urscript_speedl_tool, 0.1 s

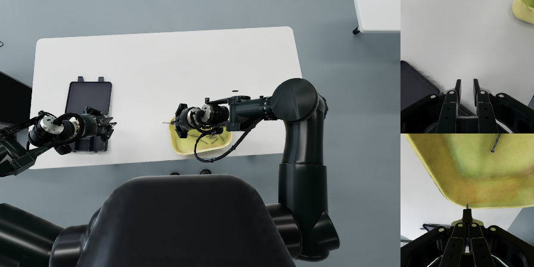R -101 836 177, -53 84 7, -1 8 -100, 2. L -333 801 174, 27 92 30, 57 10 -82, 21. Camera 935, 0 99 16, 100 0 0

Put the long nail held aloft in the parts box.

speedl(in_tool([-0.063, -0.018, 0.015, 0.01, -0.22, -0.14]), a=5) # right
rq_move(255) # right
speedl(in_tool([0.129, 0.058, 0.012, -0.15, -0.12, 0.63]), a=5) # left
rq_move(192) # left
